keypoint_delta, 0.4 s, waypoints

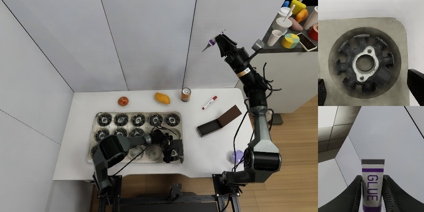R 207 429 521, -62 -50 61, 41 45 79, 24. L 42 1019 282, 26 96 -2, 0 -2 -100, 93. Camera 1082, -2 87 50, 100 3 0

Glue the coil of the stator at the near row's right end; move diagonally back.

R500500500505506511495494489 L518541504500500497503497506
